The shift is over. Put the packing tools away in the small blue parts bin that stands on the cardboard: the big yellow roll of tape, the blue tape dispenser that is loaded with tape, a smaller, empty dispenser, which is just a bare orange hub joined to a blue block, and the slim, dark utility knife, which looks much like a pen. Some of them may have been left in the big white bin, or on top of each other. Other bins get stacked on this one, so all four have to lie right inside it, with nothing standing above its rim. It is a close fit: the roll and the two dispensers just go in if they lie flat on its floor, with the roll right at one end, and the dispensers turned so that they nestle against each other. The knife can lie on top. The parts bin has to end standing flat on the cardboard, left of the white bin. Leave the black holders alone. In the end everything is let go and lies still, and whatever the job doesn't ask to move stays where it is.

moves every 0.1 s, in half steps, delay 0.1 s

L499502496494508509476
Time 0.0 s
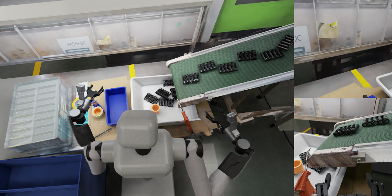C562 R596752363462524589592499539070e571756244 L410754409523528593597498477070e417777284

L500504492489516518476
L495506485480526535484
L492512479473536546500
L490510480472540553500
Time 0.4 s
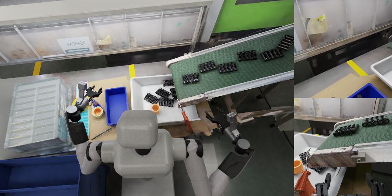C562 R596752363462524589592499539070e571756244 L410755407531541585592511461047e404771284

L489512478470540555500
L489510478470542555500
L487508478470542555500e387336529
L485508478470542555500e407314533
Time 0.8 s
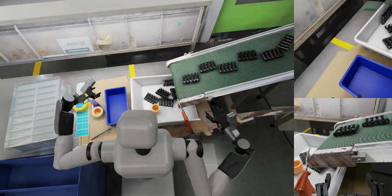C562 R596752363462524589592499539070e571756244 L410757402534570563567529432046e378748288

L483510477469540557500
L483510477470538555500
L479504476470540555500e491406567
L489496484475538548500e499394564
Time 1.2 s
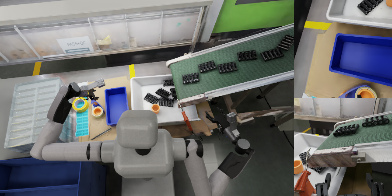C562 R596752363462524589592499539070e571756244 L409761397520589540535531412046e366720296

L480496482474540552500e504364560
L469494480474536552500e506360552
L459492478476532552500e511358543
L449490480480524545500e510374529
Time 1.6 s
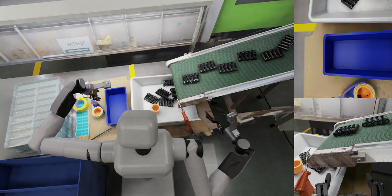C562 R596752363462524589592499539070e571756244 L414762396515594529516527405046e367711304

L439484482486514540500e507392515
L438482486490508531500e507414503
L447482490494502522500e505440495
L465484497498498513500e503466495
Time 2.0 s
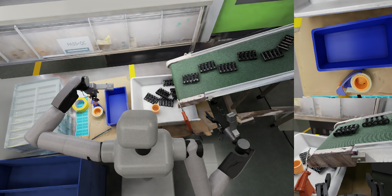C562 R596752363462524589592499539070e571756244 L408761393502597522506522403046e367702307

L488490500
hold
hold
hold
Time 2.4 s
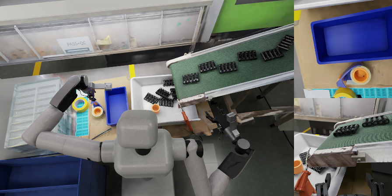C562 R596752363462524589592499539070e571756244 L406760394500597523506523403046e367699307

hold
L484516499498492498500
L467532498494484499500
L436560497489470496500
L417576494487460495500
L402588491485454495500
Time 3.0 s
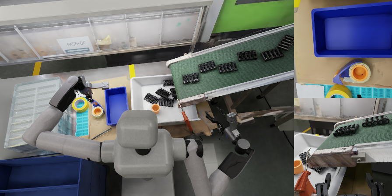C562 R596752363462524589592499539070e571756244 L398768394499598518520518404046e367700307

L400592492485454495500
L402590489485454495500
L406586490483456495500
L421572493487464496500
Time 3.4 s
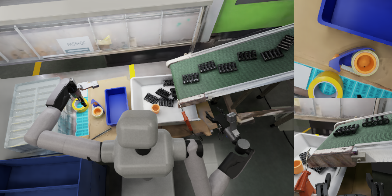C562 R596752363462524589592499539070e571756244 L379785393499600508551507414046e367702309

L434560495489472498500
L456542495492480500500
L467530497494486499500
L485516497498494498500
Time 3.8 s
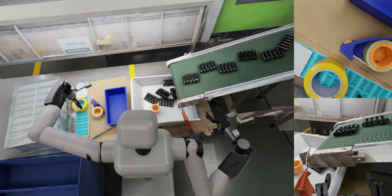C562 R596752363462524589592499539070e571756244 L367796392500600500567500426046e369704314

L494506499
hold
hold
L509518504
L520536510
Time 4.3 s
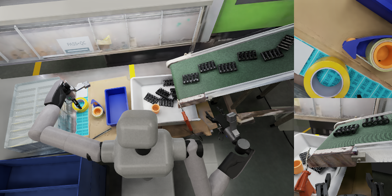C562 R596752363462524589592499539070e571756244 L367798392500600501568500426046e369705315

L520550510
L514554507
L506548501
L502540500
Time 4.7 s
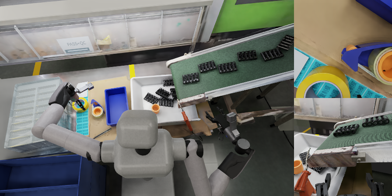C562 R596752363462524589592499539070e571756244 L370807394500600500567500426046e371707319

L500528500
L500520500
L500508502
hold
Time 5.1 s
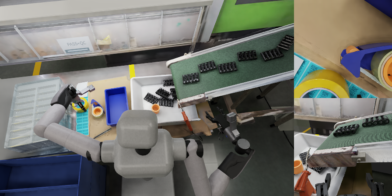C562 R596752363462524589592499539070e571756244 L370812393500600500567500426046e371709320

hold
hold
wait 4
L500500500500500498460
L500500500500500498460
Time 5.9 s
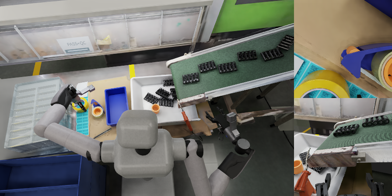C562 R596752363462524589592499539070e571756244 L370812394501600500567500426040e371709321

L500500500500500500467
L500500500500500500478
L502500500500500500478
L502500500500500500478
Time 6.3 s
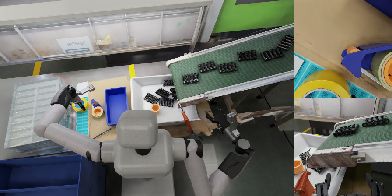C562 R596752363462524589592499539070e571756244 L370812394501600500567499426023e371708321

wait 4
L504478501
L509456502
L516418509
L526392509
L563400518504512499490
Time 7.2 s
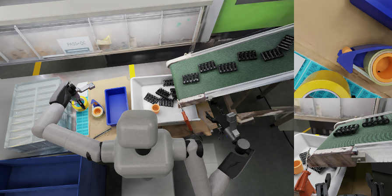C562 R596752363462524589592499539070e571756244 L373801393501600499567498426023e371705319

L594422522504524499490
L620458519500532500490
L629484521502536500490
L633496520500538500490
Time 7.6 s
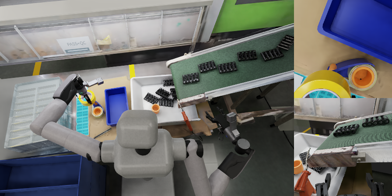C562 R596752363462524589592499539070e571756244 L396788397501600500551499414023e373700323

L630498519500536500490
L626498517500534500490
L622500516500534500490
L603500514500528500490
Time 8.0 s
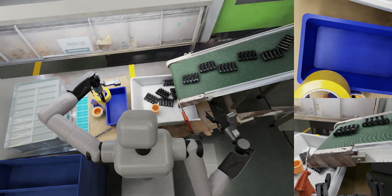C562 R596752363462524589592499539070e571756244 L421788401501600499529499404023e380699333

L586498511500524500490
L557498509502516500490
L538498509502510500490
L517500505e515486511
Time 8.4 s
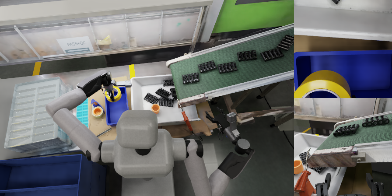C562 R596752363462524589592499539070e571756244 L433788402501600499518499402023e385698340

L507500503e509486506
L493498506
L497498505
L497498505
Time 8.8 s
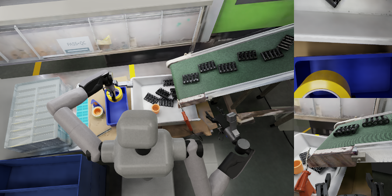C562 R596752363462524589592499539070e571756244 L435788402502600499516499401023e387697341

L497498505
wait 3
L500520500
L500540498
L500558492
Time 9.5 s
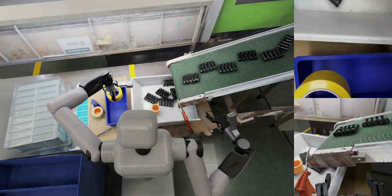C562 R596752363462524589592499539070e571756244 L434790403501600500516500401023e387698342

L501562494
L501562496
L503562495
L503552495
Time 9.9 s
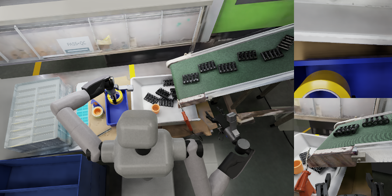C562 R596752363462524589592499539070e571756244 L434802403501600500516500401023e388703343

L503544495
L504530497
L504520497
L504510497
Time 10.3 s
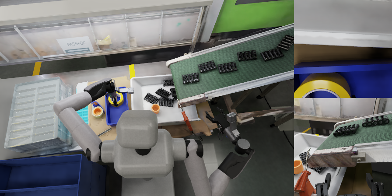C562 R596752363462524589592499539070e571756244 L434810402501600500516499401022e389707345

L502504500
hold
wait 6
L500500500498500500514
L500500500498500502510
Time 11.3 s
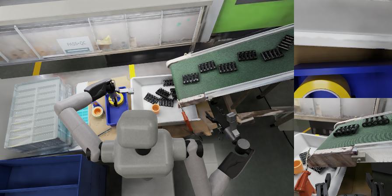C562 R596752363462524589592499539070e571756244 L434810402501600499516499401023e389708345

L500500500500500502508
hold
hold
hold
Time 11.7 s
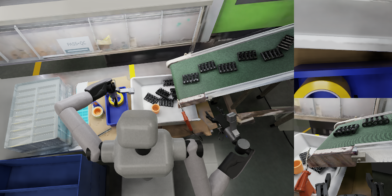C562 R596752363462524589592499539070e571756244 L435810402501600499516499401032e389707345

L498478498
L498456498
L505418503
L509394502
L540398504504516499500
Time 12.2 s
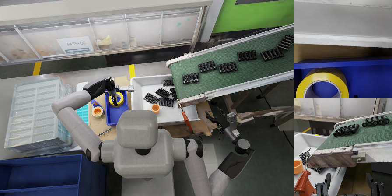C562 R596752363462524589592499539070e571756244 L435796401501600498516498401032e389701344

L567416501504532499500
L603444494504550499500
L619464494506560499500
L628478488504562497500
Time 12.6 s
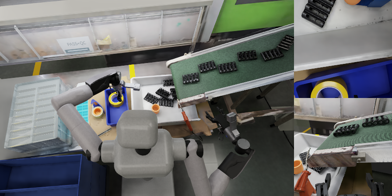C562 R596752363462524589592499539070e571756244 L450785401501600500491500400032e394694347

L631484490504560497500
L631496492506560499500
L631506490506560501500
L628520486504558501500e602496539
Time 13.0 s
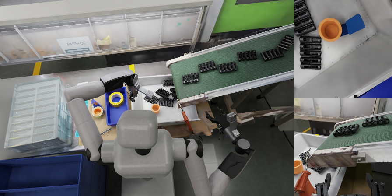C562 R596752363462524589592499539070e571756244 L476782399503600503449504414032e408691355

L628528486502558502500e607502534
L618534488504554501500
L614536489504552501500
L596532489502542502500
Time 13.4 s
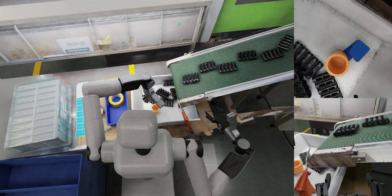C562 R596752363462524589592499539070e571756244 L500787397504600505419506442032e428693361

L580526492502534500500
L554518495502524500500
L538514494500516500500
L518508496500508500500
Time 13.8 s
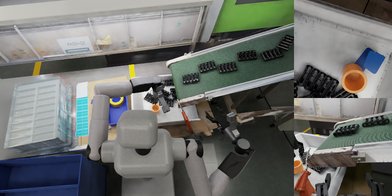C562 R596752363462524589592499539070e571756244 L515792396505600505407506463032e441697363

L506504499
hold
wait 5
L502512491498512502500
L505520485496522503500
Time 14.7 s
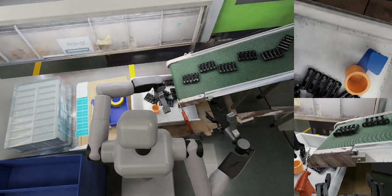C562 R596752363462524589592499539070e571756244 L516793396505600505406506465032e442698363

L506528480495530503500
L504532481493536504500
L503540485495524503500
L504544491498510500500
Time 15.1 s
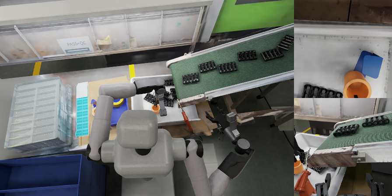C562 R596752363462524589592499539070e571756244 L517798392503600500401503486032e445700363

L503540493
L499534496
L500524498e498530502
L500516498e498526500
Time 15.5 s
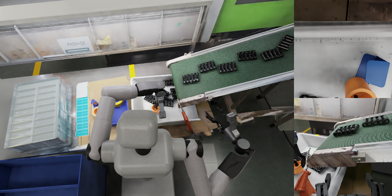C562 R596752363462524589592499539070e571756244 L517806391503600500401503490032e447705363

L504506497
hold
hold
hold
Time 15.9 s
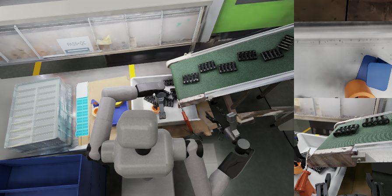C562 R596752363462524589592499539070e571756244 L517807391503600500401503489032e447707363

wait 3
L500500500500500500468
L500500500500500500468
L500500500500500500481
L500502498500500500490
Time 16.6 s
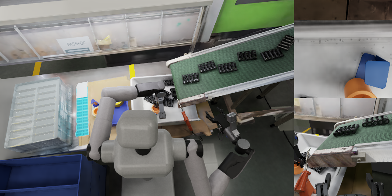C562 R596752363462524589592499539070e571756244 L517807391503600500401503489011e447707363

L500502498500500500490
L500500498500500500490
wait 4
L498480498
L493458495
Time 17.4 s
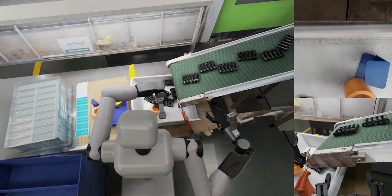C562 R596752363462524589592499539070e571756244 L517807391503600500401503489011e446706363

L489416498
L483388497
L460382502
L435392503502496500490
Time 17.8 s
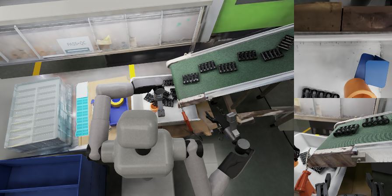C562 R596752363462524589592499539070e571756244 L513791388502600499401502489011e439698362

L404420507502492502490
L388442510502490500490
L375460509502488500490e402444461
L373464509502488500490e409444451
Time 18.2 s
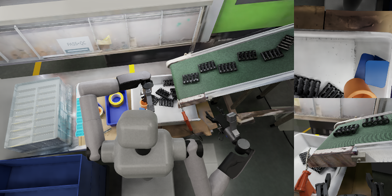C562 R596752363462524589592499539070e571756244 L491776389503600499402503483011e419686357

L369466510503490504490
L373470509500488502490
L373494507500488500490
L373512507502488500490
